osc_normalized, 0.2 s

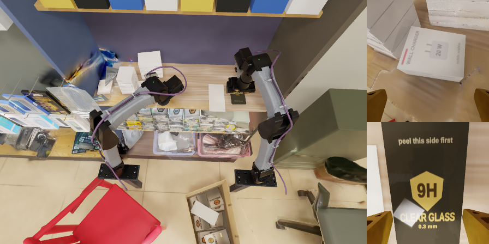R 373 -239 740, 20 0 -98, 4 -100 1, 71. L 332 189 755, 61 44 -66, 46 -88 -15, 90. Camera -187 8 1464, 46 2 -89, 5 -100 0

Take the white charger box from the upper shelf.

[-0.026, 0.086, -0.005, 0.012, -0.019, -0.007, -0.42, 0.000, 0.000, 0.000, 0.000, 0.000, 0.000, -0.84]
